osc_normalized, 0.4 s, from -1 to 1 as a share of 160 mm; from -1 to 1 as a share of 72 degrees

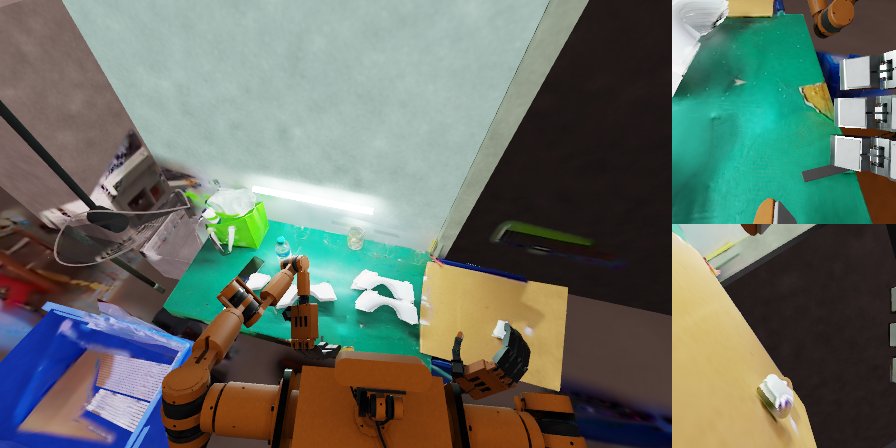R 326 -435 142, 93 -1 -38, 1 100 0, 114, tips -129 -30 147, -226 -162 112, -204 -195 108, -176 -221 96. L 338 157 36, 45 -54 -71, -68 -72 12, 67, tips -133 54 133, -154 125 129, -135 159 128, -110 183 115. Camera -74 73 1258, 63 4 -78, 8 -100 1

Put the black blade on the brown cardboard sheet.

[0.000, 0.000, 0.000, 0.000, 0.000, 0.000, -1.00, 0.000, 0.000, 0.000, 0.000, 0.000, 0.000, 0.000, 0.000, 0.000, 0.000, 0.000, 0.000, -0.008, 0.016, 0.007, -0.004, 0.000, -0.001, -0.10, 0.000, 0.000, 0.000, 0.000, 0.000, 0.000, 0.000, 0.000, 0.000, 0.000, 0.000, 0.000]
